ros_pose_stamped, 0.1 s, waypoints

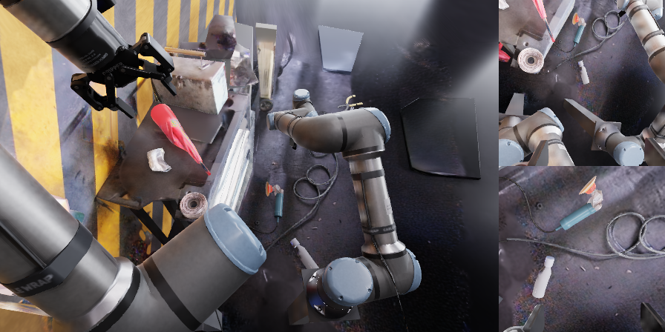R 751 -291 752, -11 -9 -99, 74 -67 -3, 87. L 241 163 1530, 11 -33 -94, 19 -92 34, 87. Camera -126 5 1850, 57 -2 -82, -6 -100 -2
right_pose: {position: {x: 0.7510, y: -0.2915, z: 0.7516}, orientation: {x: 0.910, y: 0.408, z: -0.069, w: 0.017}}
right_gripper: {position: 0.0867}
left_pose: {position: {x: 0.2414, y: 0.1627, z: 1.5300}, orientation: {x: 0.979, y: 0.104, z: 0.036, w: 0.171}}
left_gripper: {position: 0.0870}

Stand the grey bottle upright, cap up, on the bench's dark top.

right_pose: {position: {x: 0.7412, y: -0.2937, z: 0.6237}, orientation: {x: 0.913, y: 0.401, z: -0.072, w: 0.016}}
right_gripper: {position: 0.0873}
left_pose: {position: {x: 0.2418, y: 0.1625, z: 1.5293}, orientation: {x: 0.979, y: 0.104, z: 0.036, w: 0.171}}
